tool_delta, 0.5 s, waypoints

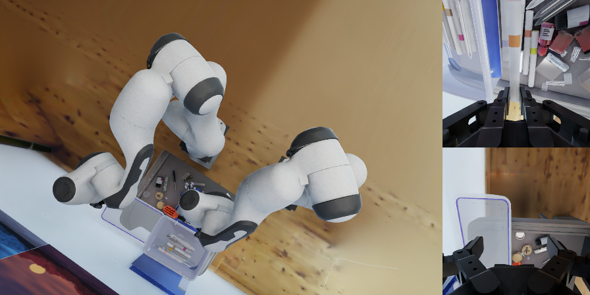R -420 1034 -3, 0 100 0, 50 0 87, 85. L -56 1140 -160, 14 91 -38, 46 28 84, 13. Camera 1259, 0 99 16, 100 0 0

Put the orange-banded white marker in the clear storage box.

R500500500500501500501 L497493486501502501487
